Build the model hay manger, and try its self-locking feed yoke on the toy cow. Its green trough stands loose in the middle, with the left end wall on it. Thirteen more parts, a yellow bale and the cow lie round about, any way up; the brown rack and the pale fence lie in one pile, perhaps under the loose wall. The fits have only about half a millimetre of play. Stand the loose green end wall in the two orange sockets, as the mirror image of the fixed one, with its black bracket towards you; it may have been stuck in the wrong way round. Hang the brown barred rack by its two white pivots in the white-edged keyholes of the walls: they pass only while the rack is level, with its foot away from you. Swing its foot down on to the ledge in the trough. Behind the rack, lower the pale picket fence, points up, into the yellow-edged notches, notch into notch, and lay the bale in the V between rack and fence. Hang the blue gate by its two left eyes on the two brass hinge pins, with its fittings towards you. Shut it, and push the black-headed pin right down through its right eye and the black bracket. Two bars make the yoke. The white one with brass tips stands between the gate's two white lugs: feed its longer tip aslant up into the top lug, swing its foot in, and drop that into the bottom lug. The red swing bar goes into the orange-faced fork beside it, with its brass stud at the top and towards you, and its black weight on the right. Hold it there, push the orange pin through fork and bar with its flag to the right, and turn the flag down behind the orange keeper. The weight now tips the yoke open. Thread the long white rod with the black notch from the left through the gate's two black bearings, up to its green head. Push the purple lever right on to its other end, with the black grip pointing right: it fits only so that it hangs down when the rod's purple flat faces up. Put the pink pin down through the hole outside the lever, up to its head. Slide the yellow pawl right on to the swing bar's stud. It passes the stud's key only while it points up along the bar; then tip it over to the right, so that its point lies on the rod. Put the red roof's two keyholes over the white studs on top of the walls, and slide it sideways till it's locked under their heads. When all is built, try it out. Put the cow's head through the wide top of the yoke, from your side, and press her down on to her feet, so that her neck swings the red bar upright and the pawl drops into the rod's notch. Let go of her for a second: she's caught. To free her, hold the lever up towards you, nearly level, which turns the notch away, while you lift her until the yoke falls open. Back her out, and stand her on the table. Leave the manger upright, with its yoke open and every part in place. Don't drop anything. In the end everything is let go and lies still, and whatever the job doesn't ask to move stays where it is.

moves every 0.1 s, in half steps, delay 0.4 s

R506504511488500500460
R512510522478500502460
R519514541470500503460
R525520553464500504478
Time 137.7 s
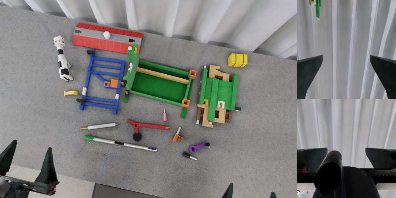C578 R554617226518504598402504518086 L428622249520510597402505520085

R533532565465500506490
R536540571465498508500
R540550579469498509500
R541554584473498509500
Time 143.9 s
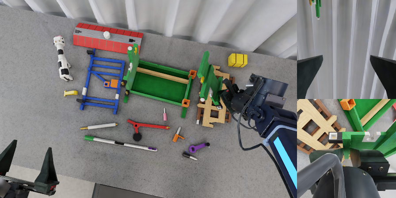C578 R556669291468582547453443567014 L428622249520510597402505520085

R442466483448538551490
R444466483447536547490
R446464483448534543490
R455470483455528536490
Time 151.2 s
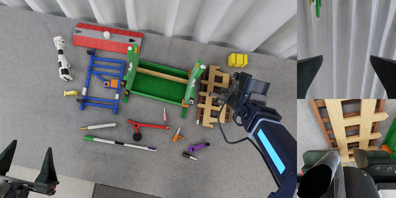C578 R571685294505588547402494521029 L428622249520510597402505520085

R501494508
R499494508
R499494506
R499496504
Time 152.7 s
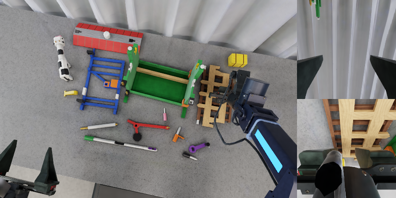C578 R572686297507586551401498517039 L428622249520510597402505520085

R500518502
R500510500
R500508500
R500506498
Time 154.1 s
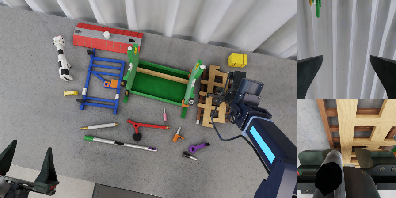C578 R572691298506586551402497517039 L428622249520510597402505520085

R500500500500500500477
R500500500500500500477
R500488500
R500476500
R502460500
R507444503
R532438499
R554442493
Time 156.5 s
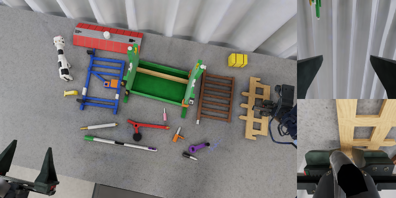C578 R613694287508586550402499518024 L428622249520510597402505520085

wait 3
R498500502500498500517
R498500502500500500517
R498500500500500500513
hold
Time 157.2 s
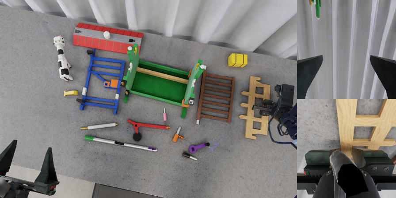C578 R613694287508586550402499517025 L428622249520510597402505520085

hold
hold
R501484494
R500470490
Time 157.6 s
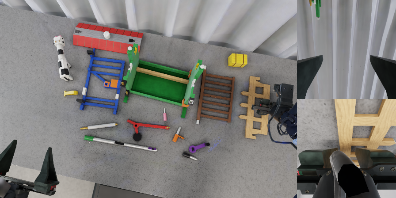C578 R612694288507586551401499517039 L428622249520510597402505520085

R492464491497494496500
R488462498497490494500
R473474498490476489500
R458482501486464486500
R436488503479448481500
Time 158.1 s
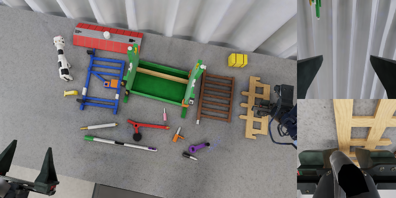C578 R611690286507587549401499515039 L428622249520510597402505520085

R426490504474436478500
R419492501472428478500
R416496498472424480500
R418500494472422480500
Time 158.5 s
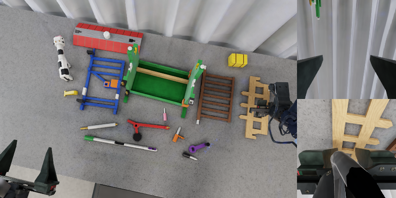C578 R604688286503590543400506495039 L428622249520510597402505520085

R417504492471422483500
R417504492471420485500
R417504490471420487500
R425502486474426488500
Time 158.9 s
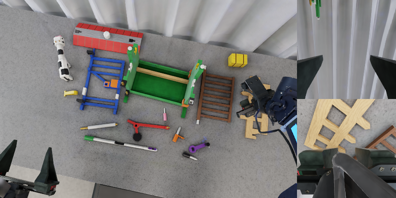C578 R588687288498596529415514448039 L428622249520510597402505520085

R431500485474432490500
R444498483476442492500
R454500479479450495500
R475500482488470498500
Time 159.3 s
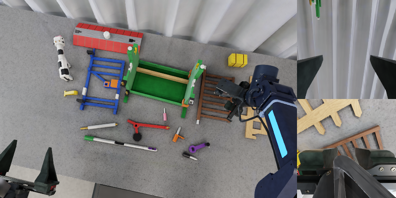C578 R572687289497599512452509413039 L428622249520510597402505520085

R494500487492488499500
R503500491
R501500494
R500502490
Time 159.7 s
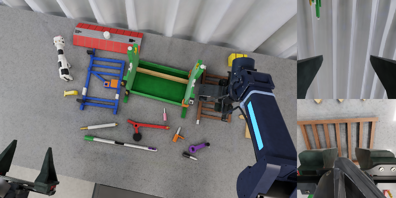C578 R562687288498600501482501402039 L428622249520510597402505520085

R501500492
R501500494
hold
hold
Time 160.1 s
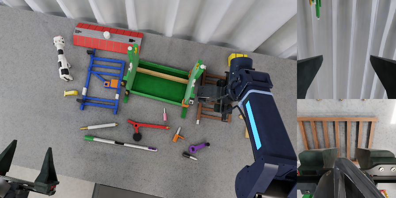C578 R562686288498600500483500401039 L428622249520510597402505520085

hold
hold
R502508500500500500485
R502518500500500500485
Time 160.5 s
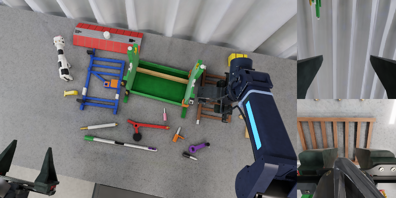C578 R562686287498600499483499401039 L428622249520510597402505520085

R502526500500500500492
R500528502
R501526504
R501526504
R501518504
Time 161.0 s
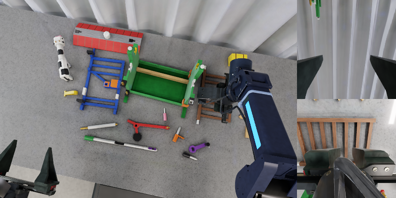C578 R562689286498600499483498401025 L428622249520510597402505520085

R501512504
R501506504
R500504502
hold
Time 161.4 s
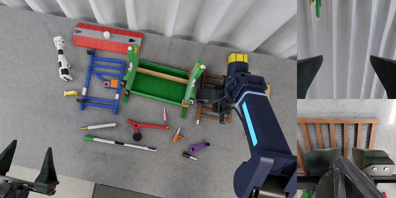C578 R562694286498600498483498401025 L428622249520510597402505520085

hold
R501498504
hold
hold
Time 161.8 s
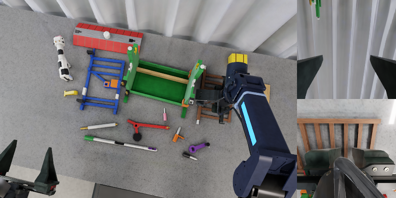C578 R562694286498600498483498401025 L428622249520510597402505520085

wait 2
R500500502502500500475
R500500500502500500475
R500500500500500500489
R500500500500500500493
R500500498500500500493
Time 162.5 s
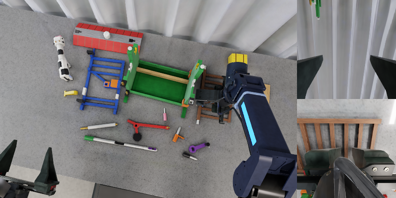C578 R563695287498600499483499401011 L428622249520510597402505520085

R500502498500500500493
hold
hold
hold
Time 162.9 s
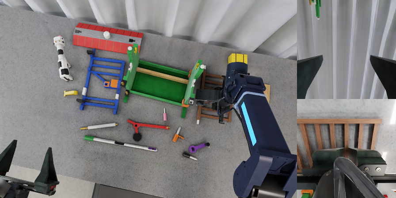C578 R563695287498600499483499401008 L428622249520510597402505520085

hold
R500484500 L522492509504512513460
R500468502 L545484515507522527460
R499446496 L573472522517536540462
R499432494502500502493 L586460528524542547481
R495420472501498508493 L598452530534546547493
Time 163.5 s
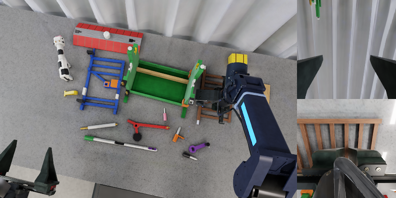C578 R562694286498600499483499401008 L430624250523512597403500523062

R492414453502496514493 L602458529538546546500
R485412434503494518493 L604468527542546544500
R479414424505494519493 L606470525543546541500
R473426423505490519493 L606478525547546539500
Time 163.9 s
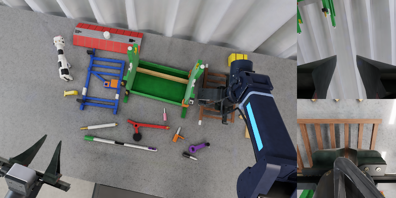C578 R562683284497600499483499401008 L444624254541516590414475544034

R471432426507488519493 L606486525547544537500
R466440445509478515493 L607494522548544532500
R462446468510468512493 L607498521550544530500
R450448490512452508493 L603508521551544528500
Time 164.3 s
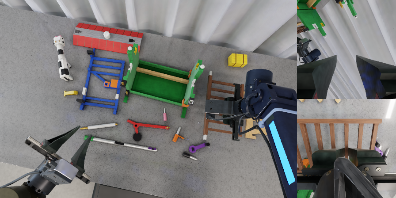C578 R560668269487599499487498401008 L463624258563514577442444558034

R437446500511438504493 L603514521551544528500
R426444508510430500493 L600526518553544524500
R426444508510430498493 L598534514552544522500
R434452515505434493493 L586542508550540518500
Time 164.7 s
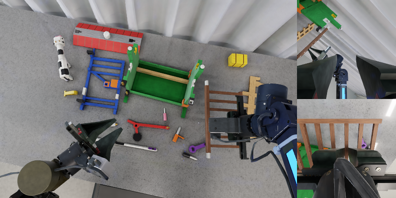C578 R555658260480598501505502400008 L483627262580511559473419552034

R443458522500438488493 L578544503547538514500
R455478524493452483493 L560544498540532509500
R467494520487466482493 L550540496534526507500
R485500509490482488493 L530522497521516503500
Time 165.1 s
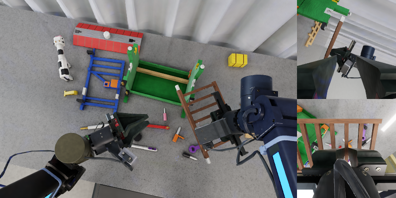C578 R541647264482598499547508412008 L501634266592509539497404529034

R497500496493494495493 L514506498510508500500
R503496493 L506498501
L505502503
L505502503
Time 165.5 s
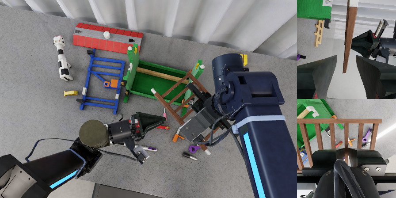C578 R533645269492599492568500426008 L510642265596508525506401509034

L505502503
L502502502
hold
hold
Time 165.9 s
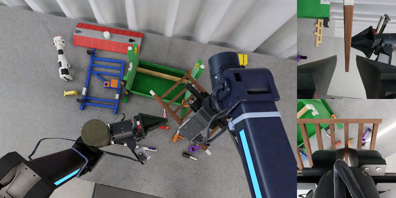C578 R534645269493599491568499426008 L510641265597507524506400507034

hold
L512498502
L523494504498502502500
L527498506
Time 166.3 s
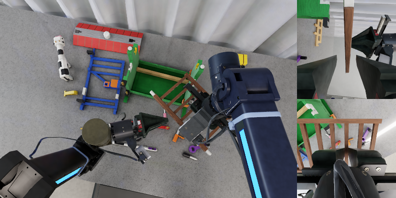C578 R534645268493599491568498426008 L510642265597507524506400506034

L525502506
L524502508
L524504508
L517502507
L511502504
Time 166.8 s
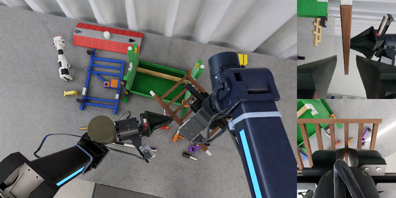C578 R534645268493599491568498426008 L515641266597508522506400507034

L504502501
L502502502
hold
hold
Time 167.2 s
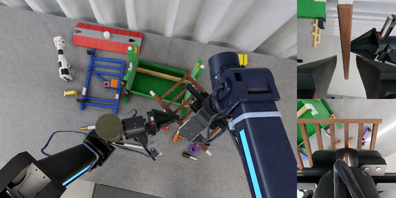C578 R534645268493599491568498426008 L518641267597508522507400507034

L502500502500498500466
L502500500500498500466
L500500500500500500480
L500500500500500500490
L500500500500500500489
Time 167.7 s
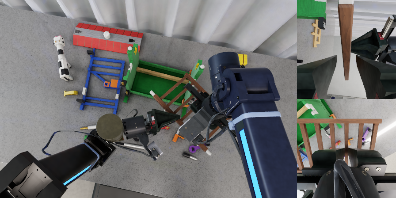C578 R534645268493599491568498426008 L519641267597508523507400507020

L500500500500500500489
R500502500500500500517
R500500500500500500517
R500500500500500500512
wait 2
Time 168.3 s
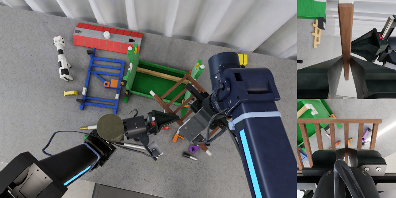C578 R534645268493599491568498426011 L519641267597508523507400507011

hold
hold
hold
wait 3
R502482502
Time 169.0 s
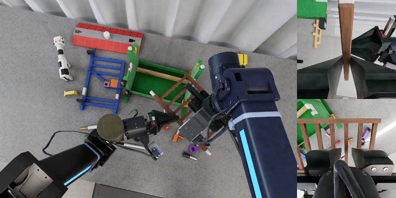C578 R534645268493599491568498426023 L519642267597508523507401507011

R502462502
R509458494504510499500
R518464487506520497500
R535466482516540497500
R545468480526556498500
R554476471533568501500
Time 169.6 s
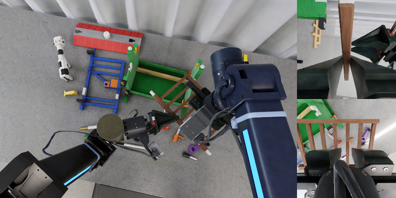C578 R534640269493599492567499425023 L519642267597508523507400507011

R555482464537576502500
R556488460539578504500
R556488460539578506500
R556490460540578509500 L493480519502490500490
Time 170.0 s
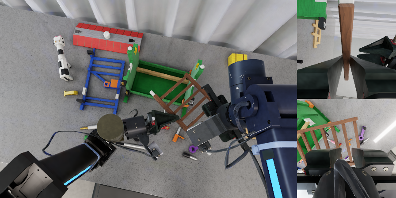C578 R542635262494600506541507409023 L519642267597508523507400507012

R556488460542576511500 L489462540506480499490
R556486460545574513500 L475448569508464501490
R556484462545574515500 L466448587511456502490
R555484464547572516500 L458456598511452504490
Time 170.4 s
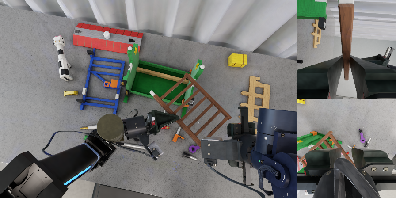C578 R552634250500596528493528404023 L519641267597508523507400507012

R553484465547568516500 L454468603511450504490
R546484470543558513500 L453496595509454505490
R538486473538550512500 L456516587507458505490
R523486490525530506500 L466544573503468506490
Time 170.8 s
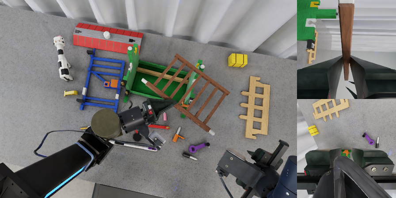C578 R562634240510587548449546427023 L514630281589506546506400501012

R513484504516514501500 L476556563503476504490
R508484511510504498500 L489566553504486501490
R505486507508502499500 L497572545504492501490
R505486507508502499500 L499564533504494501490
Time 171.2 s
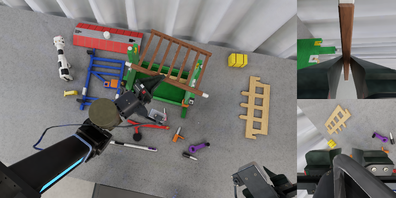C578 R569634233521578559426552457023 L506634299573506568509400499011

R503486508508502499500 L500552524
R503490508 L498524514
R501494504 L495506509
L495496507
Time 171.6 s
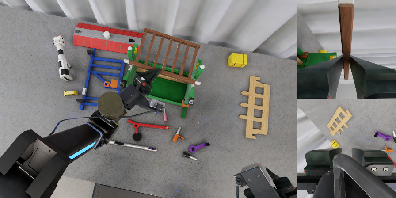C578 R569634233522577560426553459023 L506647305570507571511401499012

L495498505
L495500505
L495500505
L496502503
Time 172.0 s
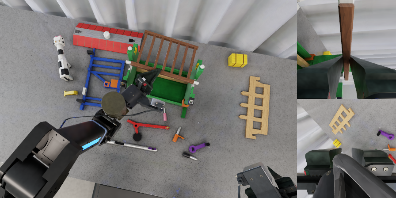C578 R570633234522576562426554460023 L506650306570506572510401498012

hold
hold
hold
hold
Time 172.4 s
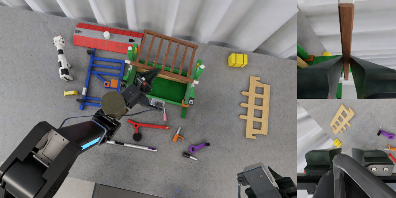C578 R570632234522575562426554460023 L505650307569506572510401498012

L498506500
L498510500
L498512500
L500512500
L500510502
L500512500
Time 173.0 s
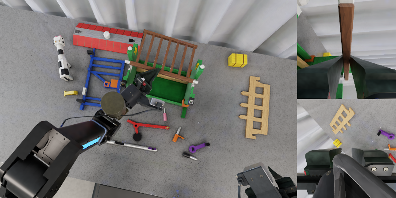C578 R570632234522575562426554461023 L505651307569506572510401498012

L500512500
L502512500
L506508499
L510506498
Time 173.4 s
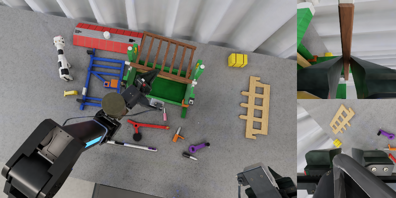C578 R570632234522575562426554461023 L505653307569506572510401498012

L510508496
L508510497498500498490
L504512497497500494490
L502512500497500492490
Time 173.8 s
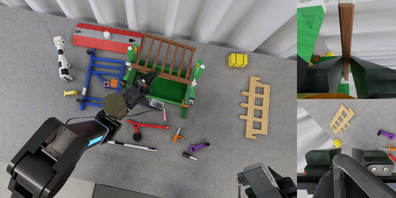C578 R570632234522575562426554461023 L506655307569505572510401498012

L500512500496500490490
L498512500496500488490
L498514500496500488490
L496522501492500489490
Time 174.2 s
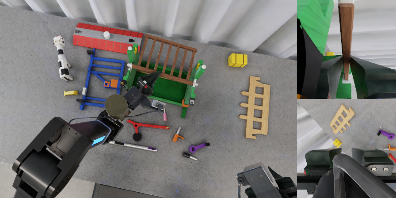C578 R570632234522575562426554461023 L507657307569504572508400498012

L496524501489500494490
L496526501487500496490
L496528501488500500490
L496528501486500500490
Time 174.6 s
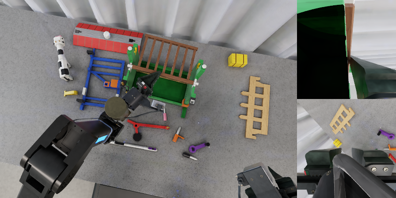C578 R570632234522575562426554461023 L507656307569497572501400494012

L498528500486500502490
L498528498486502502490
L498526498488500502490
L500524498490500502490
